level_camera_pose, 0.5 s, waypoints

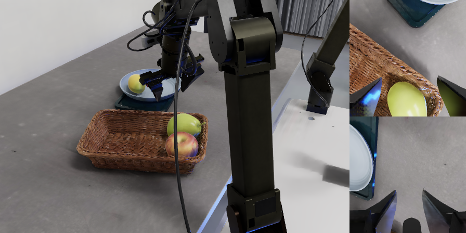R 154 401 988, -33 94 3, 94 33 -9, 32. L -6 417 778, -8 95 30, 83 -10 54, 70. Camera 545, 0 53 85, 100 -1 0
R538600497467594503594533491032 L498604445492595530583490554070

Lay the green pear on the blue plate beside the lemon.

L505602428498598518578490562070
